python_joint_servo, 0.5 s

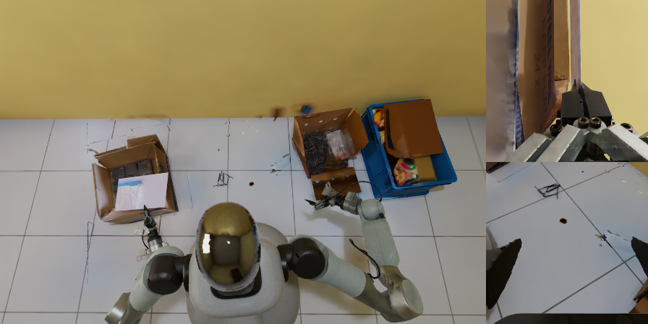R joints -119 35 65 100 35 8 -58, 276 -369 358, 47 67 -58, 81 -59 -2, 92. L joints 92 -52 -11 -73 -147 -13 62, 304 485 239, 96 29 0, 1 -2 100, 2. Camera 35 -37 1621, 32 -2 -95, -9 -100 -1
right.servo_j([-2.082, 0.613, 1.140, 1.744, 0.610, 0.140, -1.004])
right.gripper.move(0.092)
left.servo_j([1.607, -0.915, -0.187, -1.277, -2.566, -0.228, 1.083])
left.gripper.move(0.002)

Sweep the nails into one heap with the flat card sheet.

left.servo_j([1.597, -0.936, -0.201, -1.250, -2.541, -0.214, 1.078])
left.gripper.move(0.000)
